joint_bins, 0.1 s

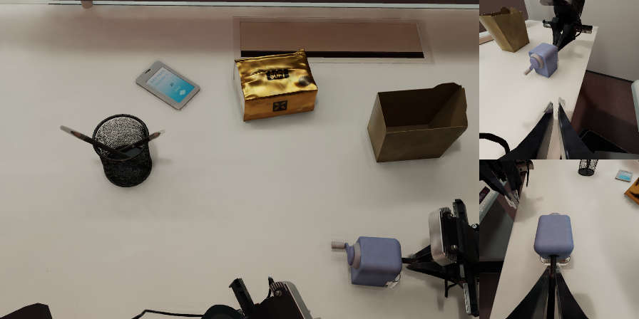R joints -18 119 78 -69 -50 -117, 333 -277 53, 1 79 -61, 100 -2 -1, 6. L joints -60 108 39 46 1 4, 233 -105 54, 43 -80 -41, -88 -47 0, 10. Camera 27 4 866, 50 0 -87, 5 -100 3

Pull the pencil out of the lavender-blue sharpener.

126 129 130 126 129 126 0 128 128 128 128 128 128 0
